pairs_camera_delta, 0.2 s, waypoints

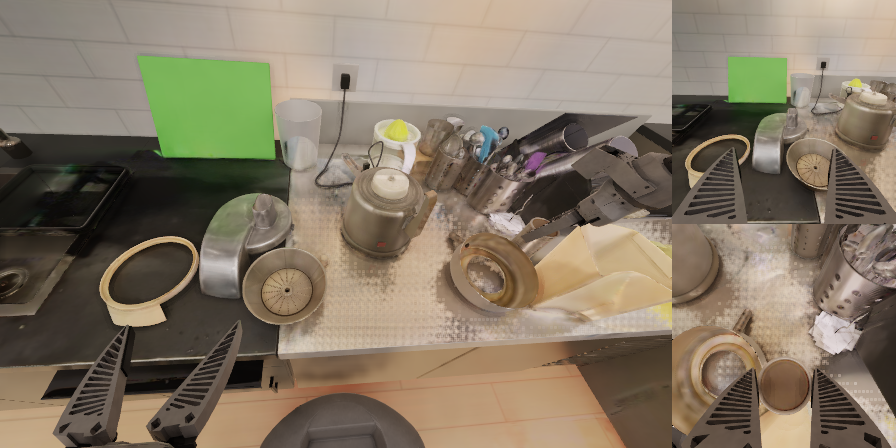R 492 17 599, -21 43 88, 86 -34 37, 73. L -189 136 305, -8 -47 88, 100 -1 8, 119. Camera 563, 7 -64 -76

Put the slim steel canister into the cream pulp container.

R: position x=+2 y=-26 z=-26 rotation rx=+0.2 ry=+0.1 rz=+0.0 grip=-40
